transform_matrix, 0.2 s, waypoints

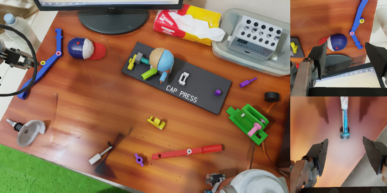R 277 -174 40, -2 5 -100, -88 -48 0, 49. L 431 387 207, 31 -4 -95, 11 99 -1, 55. Camera 240 4 842, 29 10 -95, 32 -95 0
right matrix: 0.479 -0.877 -0.021 0.277 -0.876 -0.480 0.046 -0.174 -0.050 -0.004 -0.999 0.040; gripper: 0.049
left matrix: -0.944 0.109 0.312 0.431 0.101 0.994 -0.043 0.387 -0.315 -0.009 -0.949 0.207; gripper: 0.055

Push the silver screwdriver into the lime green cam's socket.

right matrix: 0.483 -0.875 -0.026 0.275 -0.874 -0.483 0.047 -0.173 -0.054 0.000 -0.999 0.029; gripper: 0.050
left matrix: -0.944 0.110 0.312 0.431 0.102 0.994 -0.042 0.387 -0.315 -0.008 -0.949 0.208
